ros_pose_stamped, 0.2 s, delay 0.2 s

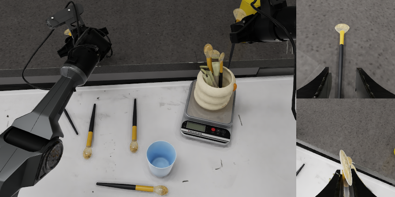R 484 -221 315, 69 36 -62, 45 -89 -1, 7. L 630 171 157, 72 32 -62, 49 -86 12, 29. Camera 8 -8 717, 59 -2 -81, -4 -100 0
right_pose: {position: {x: 0.4836, y: -0.2212, z: 0.3149}, orientation: {x: -0.876, y: -0.207, z: -0.421, w: 0.108}}
right_gripper: {position: 0.0068}
left_pose: {position: {x: 0.6299, y: 0.1710, z: 0.1565}, orientation: {x: -0.863, y: -0.254, z: -0.434, w: 0.057}}
left_gripper: {position: 0.0290}

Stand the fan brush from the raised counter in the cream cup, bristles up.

right_pose: {position: {x: 0.4818, y: -0.2200, z: 0.2720}, orientation: {x: -0.874, y: -0.213, z: -0.423, w: 0.105}}
right_gripper: {position: 0.0031}
left_pose: {position: {x: 0.6389, y: 0.1755, z: 0.1253}, orientation: {x: -0.865, y: -0.244, z: -0.432, w: 0.075}}
left_gripper: {position: 0.0297}
